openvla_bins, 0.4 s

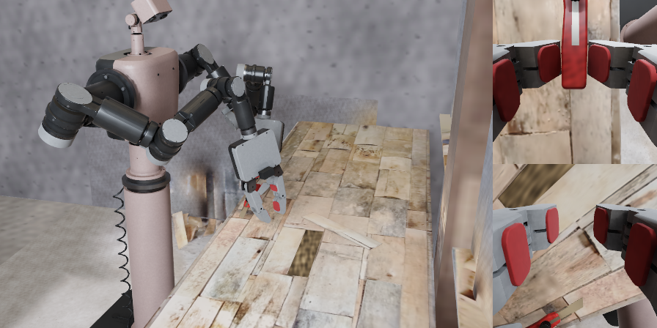R 80 157 1768, 26 90 36, -79 41 -46, 45. L 30 103 2036, -11 99 4, -94 -12 32, 20. Camera 855, 0 -94 -34

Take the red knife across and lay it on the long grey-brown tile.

152 132 119 102 90 91 111 132 121 169 116 134 135 47
